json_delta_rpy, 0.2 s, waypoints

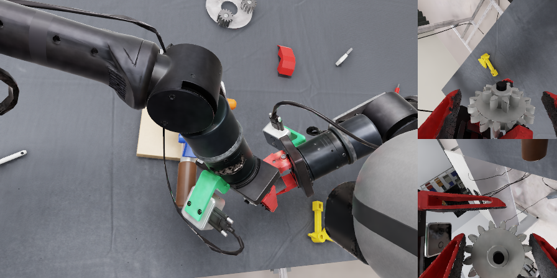R 219 11 255, -32 84 -44, -34 -53 -78, 52. L 218 18 258, -32 -53 -78, 62 51 -60, 69. Camera 153 198 700, 31 -25 -92, -10 -97 24

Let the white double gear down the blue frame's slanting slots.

{"right": {"position": {"x": -0.2, "y": -0.1, "z": 0.0}, "grip": 0.13}, "left": {"position": {"x": -2.6, "y": 0.1, "z": -1.5}, "rotation": {"roll": 0.1, "pitch": 0.5, "yaw": 0.0}, "grip": 0.77}}
